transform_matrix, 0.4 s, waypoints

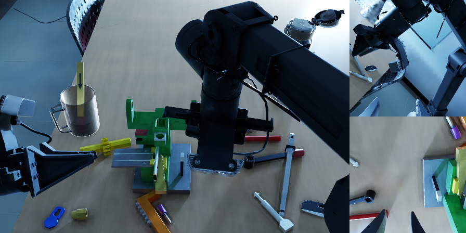R 390 -88 144, 13 1 -99, 14 99 3, 22. L 272 95 233, 26 -96 6, -73 -16 66, 34. Camera -58 -41 600, 75 3 -65, 5 -100 0
right matrix: -0.981 0.139 0.135 0.390 0.142 0.990 0.010 -0.088 -0.132 0.029 -0.991 0.144; gripper: 0.022
left matrix: 0.625 -0.735 0.264 0.272 0.220 -0.159 -0.962 0.095 0.749 0.659 0.062 0.233; gripper: 0.034

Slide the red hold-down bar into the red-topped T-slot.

right matrix: -0.801 0.545 0.250 0.430 0.577 0.813 0.078 -0.191 -0.161 0.207 -0.965 0.186; gripper: 0.021
left matrix: 0.724 -0.651 0.225 0.263 0.244 -0.063 -0.968 0.078 0.645 0.756 0.113 0.241
